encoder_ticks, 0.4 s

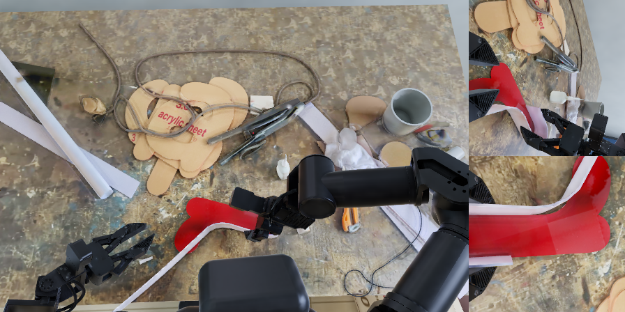R joints 86 -139 -71 -128 -99 51 -24, 294 -29 25, 11 33 -94, 95 -30 0, 64. L joints 66 25 48 -150 33 18 -51, 243 237 150, 56 -69 -46, -77 -64 2, 29. Camera 66 7 1168, 35 1 -94, -1 -100 -1
3028,471,1241,588,917,2625,1778,64,2795,2333,2597,336,2420,2254,1464,29

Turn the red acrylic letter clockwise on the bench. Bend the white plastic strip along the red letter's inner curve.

3028,471,1241,588,917,2625,1778,24,2756,2390,2694,381,2490,2288,1408,30
